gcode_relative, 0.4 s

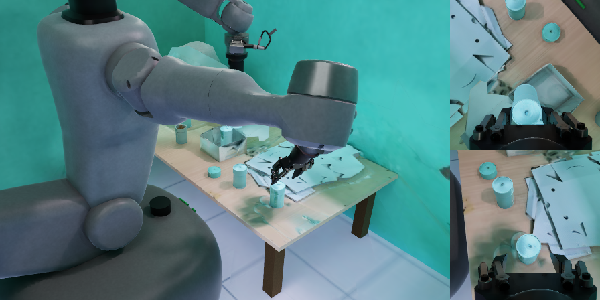R 368 -209 100, 9 50 -86, 99 -17 0, 64. L 459 122 161, -3 -4 -100, -78 62 0, 40. Camera -324 -901 755, 51 70 -50, 81 -59 -1

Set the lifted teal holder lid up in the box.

T1 G91 G1 X-0.7 Y0.5 Z1.0 A0.1 B0.2 C0.2 S65.1
T2 G91 G1 X-2.6 Y0.0 Z-12.1 A5.1 B-4.4 C-4.0 S0.0
